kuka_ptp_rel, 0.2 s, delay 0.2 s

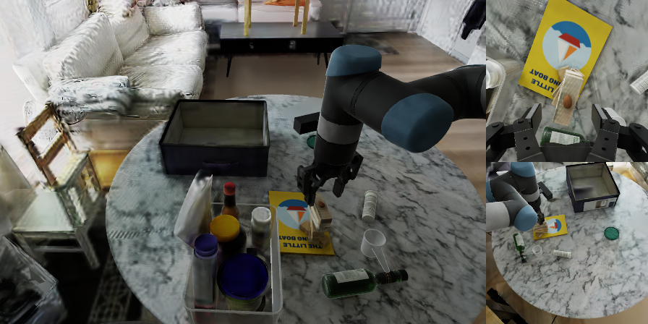R joints -192 -69 96 -117 -90 4, 613 5 149, -1 0 -100, -28 -96 0, 60. Camera 359 434 613, 60 -49 -63, -63 -78 0

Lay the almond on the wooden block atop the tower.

PTP_REL {A1 0.03, A2 -0.50, A3 -0.87, A4 1.37, A5 0.01, A6 0.03}
GRIP(60.3)
